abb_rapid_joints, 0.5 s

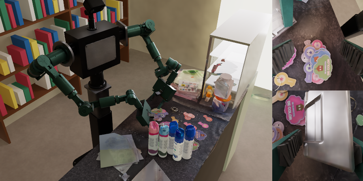R joints -47 97 47 -62 22 69 21, 480 69 67, 30 38 -87, 62 -77 -13, 55. L joints 48 81 -68 -91 -59 108 36, 393 183 136, -18 -52 -84, -98 11 14, 79. Torso joints 213. Base. Camera 1413 -944 1281, -60 56 -56, 68 73 0
T_ROB_R: MoveAbsJ [-47.1,97.5,46.6,-61.6,21.5,68.8,20.7], vmax, fine, tool0;
T_ROB_R: g_MoveTo 55.1;
T_ROB_L: MoveAbsJ [47.6,80.8,-68.3,-90.8,-59.0,107.7,36.0], vmax, fine, tool0;
T_ROB_L: g_MoveTo 79.5;
Set_torso [212.9];
Set_base [0.0,0.0,0.0];

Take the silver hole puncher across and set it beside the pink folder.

T_ROB_R: MoveAbsJ [-42.8,93.7,36.9,-61.4,45.7,66.1,-5.9], vmax, fine, tool0;
T_ROB_R: g_MoveTo 34.9;
T_ROB_L: g_MoveTo 80.0;
Set_base [-0.3,0.1,0.0];
